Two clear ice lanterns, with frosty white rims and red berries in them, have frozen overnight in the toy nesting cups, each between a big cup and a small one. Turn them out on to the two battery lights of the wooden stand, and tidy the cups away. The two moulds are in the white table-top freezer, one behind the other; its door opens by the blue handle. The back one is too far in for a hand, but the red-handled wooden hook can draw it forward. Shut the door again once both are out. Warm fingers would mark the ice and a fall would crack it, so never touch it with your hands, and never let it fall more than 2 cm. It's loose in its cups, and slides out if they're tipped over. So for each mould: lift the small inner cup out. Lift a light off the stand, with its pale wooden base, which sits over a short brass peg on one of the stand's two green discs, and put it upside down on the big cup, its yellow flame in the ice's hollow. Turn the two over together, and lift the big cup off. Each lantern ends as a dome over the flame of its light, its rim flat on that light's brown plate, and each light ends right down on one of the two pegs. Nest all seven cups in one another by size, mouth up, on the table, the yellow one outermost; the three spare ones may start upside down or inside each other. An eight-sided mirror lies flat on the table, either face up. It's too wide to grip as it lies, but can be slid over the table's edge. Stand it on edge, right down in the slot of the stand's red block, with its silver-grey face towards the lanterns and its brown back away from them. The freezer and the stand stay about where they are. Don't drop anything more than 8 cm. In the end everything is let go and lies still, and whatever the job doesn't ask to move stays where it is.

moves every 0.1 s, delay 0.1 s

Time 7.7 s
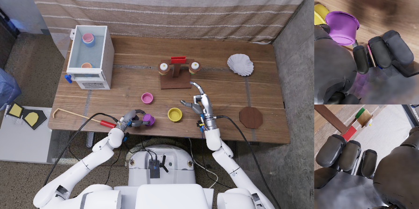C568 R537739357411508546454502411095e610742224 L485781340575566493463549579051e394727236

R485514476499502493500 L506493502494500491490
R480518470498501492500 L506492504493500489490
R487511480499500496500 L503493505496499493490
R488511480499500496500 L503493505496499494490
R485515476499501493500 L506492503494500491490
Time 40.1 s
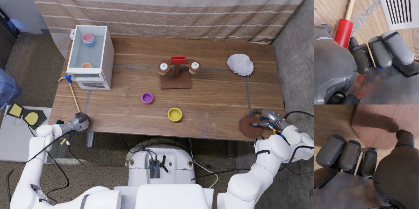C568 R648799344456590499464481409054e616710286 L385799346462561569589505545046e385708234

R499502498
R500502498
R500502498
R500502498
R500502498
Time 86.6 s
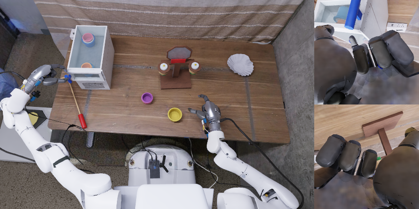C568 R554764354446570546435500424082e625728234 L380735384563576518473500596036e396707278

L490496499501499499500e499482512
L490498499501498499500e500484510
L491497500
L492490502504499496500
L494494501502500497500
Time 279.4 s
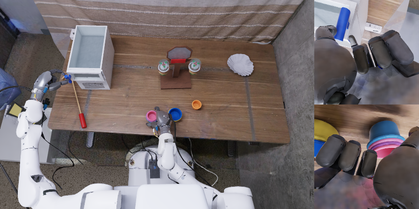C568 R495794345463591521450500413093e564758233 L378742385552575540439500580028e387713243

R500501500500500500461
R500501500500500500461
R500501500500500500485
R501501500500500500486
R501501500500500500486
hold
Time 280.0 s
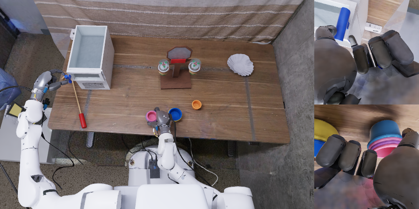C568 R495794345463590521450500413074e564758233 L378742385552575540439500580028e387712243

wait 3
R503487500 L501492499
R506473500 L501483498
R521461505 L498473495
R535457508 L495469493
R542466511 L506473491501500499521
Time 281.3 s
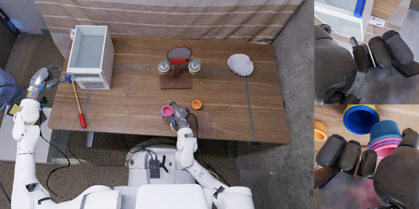C568 R519777347462590520451499413074e582756234 L384725380552574543437500578061e386710234

R537495506 L533487490501500499516
R529494506 L525490492
R514495505 L522491493501500499508e503507493
R503496502 L519493494501500499508e504508494
R499497501 L519493495
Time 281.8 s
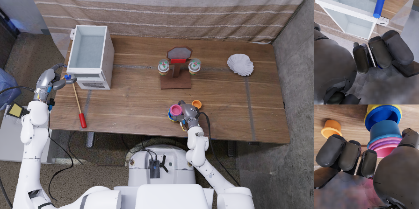C568 R530777348463591521450500413074e590754232 L395720376553572544436500577082e386711229

R499498501 L515494496
R499498501 L512496496500500500500
R499498501 L510497496
R499498501 L510497497
R499498500 L510497497501500499500
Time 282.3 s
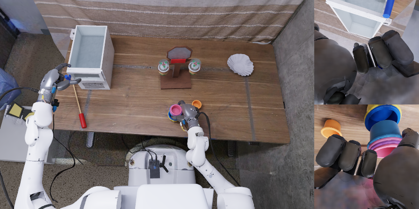C568 R530776348463590521450500413074e590754232 L400717375553572545436499577082e387713227

L509497497
L509498497
L506498498
L504499499
L502501499
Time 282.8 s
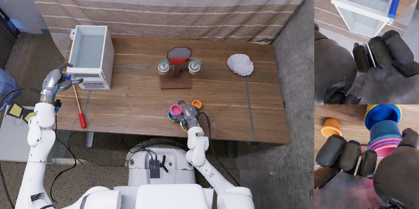C568 R530776348463590522450500413074e590754232 L402716374553571546436499577082e387713227

L502501499
L502501499
L502501499
L502500499
L502500499
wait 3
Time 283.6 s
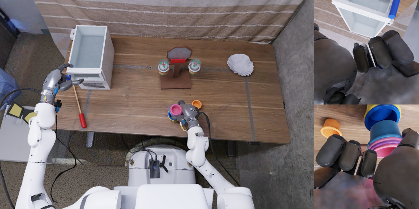C568 R529776348463590522450500413074e589754232 L403717374554571545436499577082e387713226

hold
R501508500
R501515500
R503520499
R504518500500500500490
R503515500
R504513500
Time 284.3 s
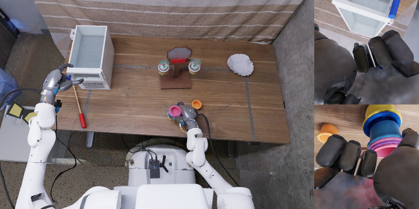C568 R529782348462590522451501413074e590754229 L403717374554571545436499577082e387713226

R504513499
R503512498
R502513497
R501508500
R501510499
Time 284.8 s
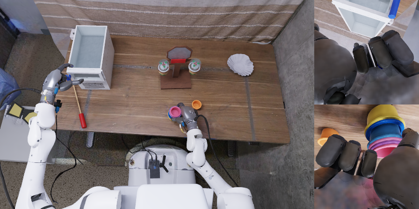C568 R529786348462590522451501413074e590754228 L403717374554571545436499577082e387713226

R502509499
R502506500500500499520
R502503500500500499520
R502501500500500500512
R501502500
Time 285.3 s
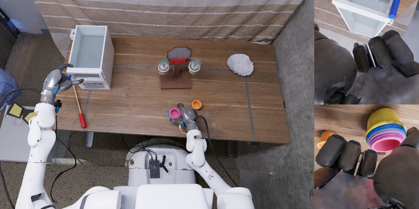C568 R529788348462590522451501413087e590754227 L403717374554571545436499577082e387713226

R502502500
R502502500
R502501500
hold
hold
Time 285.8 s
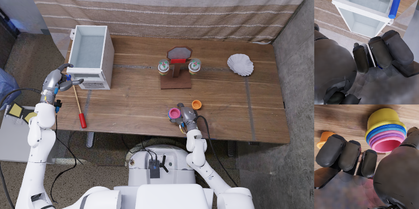C568 R530788348462590522451501413088e590754228 L403717374554571545436499577082e387713226

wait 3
R501487499
R502474499
R514472507
R524478513
R529484515
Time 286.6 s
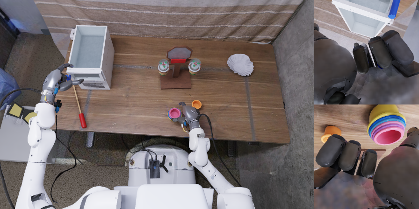C568 R536780350462590521451499413088e594752229 L403717374554571545436499577083e387713226

R531490516501501499496
R533496516
R536499516
R538503515
R537506514
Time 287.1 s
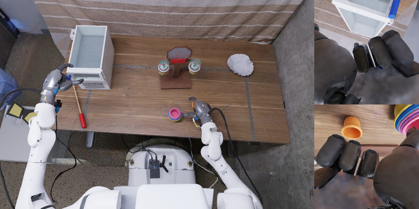C568 R549780355462590521452499412086e601749230 L403717374554571545436499577083e387713226

R536507513
R524504509
R519503508
R516503507
R517503508
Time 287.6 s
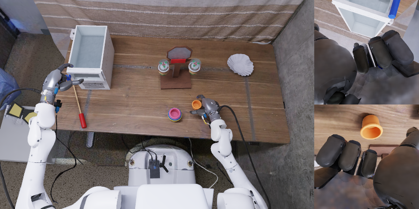C568 R560782360462590521451500413086e605747229 L403717374554571545436499577083e387713226

R514502506
R511501505
R510501505
R509501504
R508501504
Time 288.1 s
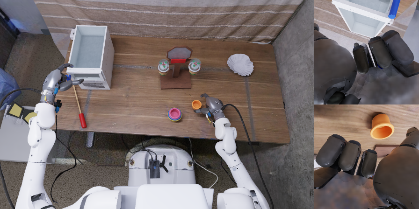C568 R566783362463590521451500413086e606746229 L403717374554571545436499577083e387713226

R508501504
R507501504
R504499503
R501499502
R500498502
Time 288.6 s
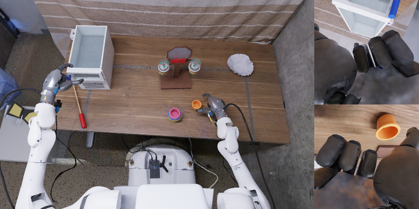C568 R568784362463590521451500413086e607745229 L403717374554571545436499577083e387713226

R500498502
R500498502
hold
hold
hold
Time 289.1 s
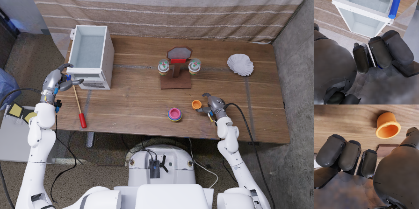C568 R568784363463590522451501413086e606746230 L403717374554571545436499577083e387713226

hold
R495508503
R490514505499501499500
R487517504
R489511502
R494510501
R497509501
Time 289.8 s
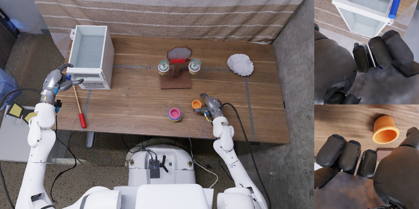C568 R565789365464591521450500414086e604747232 L403717374554571545436499577083e387713226

R497509500
R497505500
R497505500
R498506500
R498508500
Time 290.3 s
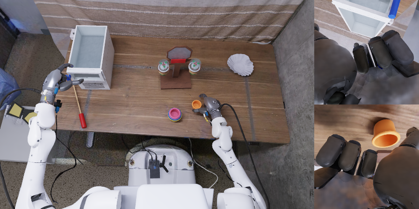C568 R564792365464591521450500414086e603748232 L403717374554571545436499577083e387713226

R498509500
R497506499
R498502499
R498500500500500501460
R498500500500500501460
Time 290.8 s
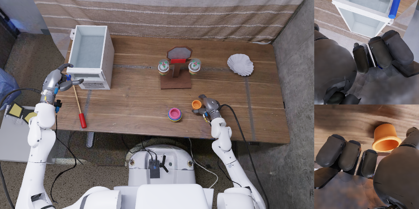C568 R564794365464591521450500414060e603748232 L403717374554571545436499577083e387713226

R498500500500500500478
R499500500500500500486
R499500499500500500486
R499500499500500501486
hold
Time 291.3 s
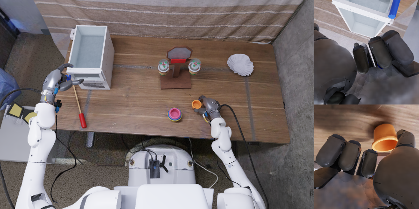C568 R564794365463591521450500414055e603748232 L403717374554571545436499577083e387713226

hold
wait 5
R499488500
R498476499
R484466493501497499490
R471463487501494500490
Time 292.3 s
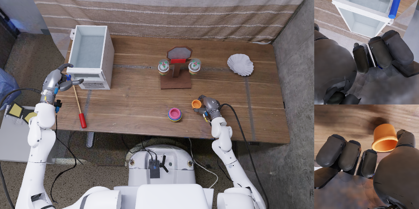C568 R562787364464591520450500413055e603748232 L403717374554571545436499577083e387713226

R460464482500493501490
R460467480500494500490
R461474482501495500490
R463482484501495501490
R468488485500496501490
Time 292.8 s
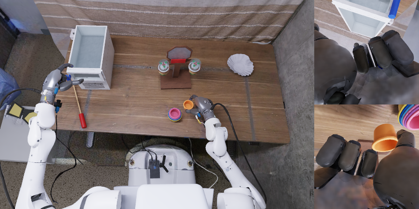C568 R545774355462591517458500409055e603748233 L403717374554571545436499577083e387713226

R479492490
R481496493
R482499493500498501490
R481499492
R486499494
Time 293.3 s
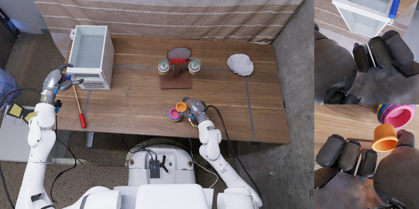C568 R536771351461591517461500408055e600750234 L403717374554571545436499577083e387713226

R488500495
R489500496499499500490
R490499497
R491498498
R491499497500498501490
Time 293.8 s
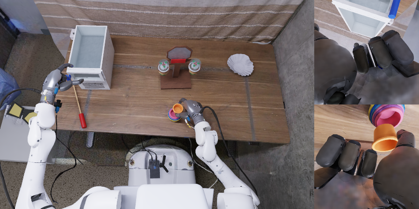C568 R531771350461591515462499407055e598751235 L403717374554571545436499577083e387713226

R492500497
R496499498
R498500499
R498500499
hold
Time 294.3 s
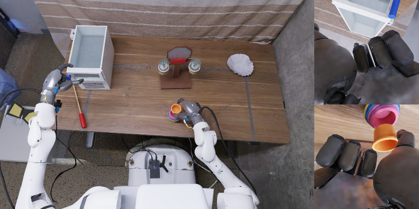C568 R529771349460590515463499407055e598751235 L403717374554571545436499577083e387713226

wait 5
R499507499
R499515498500500499490
R499520496
R499519497
R500512498
